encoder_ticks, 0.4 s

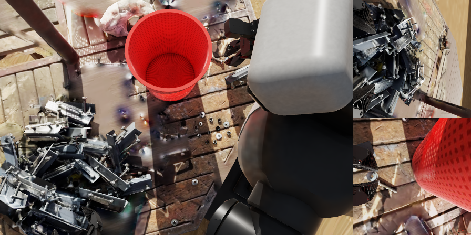R joints 38 -25 2 -135 6 60 27, 217 -235 80, 34 24 -91, 52 -85 -3, 20. L joints 16 7 43 -111 -13 28 -67, 368 448 199, 76 -29 -58, -35 -94 2, 92. Camera 160 203 1162, 9 -16 -98, -86 -51 0
2485,1767,2076,516,2114,2729,2357,20,2231,2133,2535,787,1896,2372,1287,92

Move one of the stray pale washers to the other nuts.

2502,1800,2146,500,2135,2710,2312,7,2231,2133,2535,787,1896,2372,1287,92
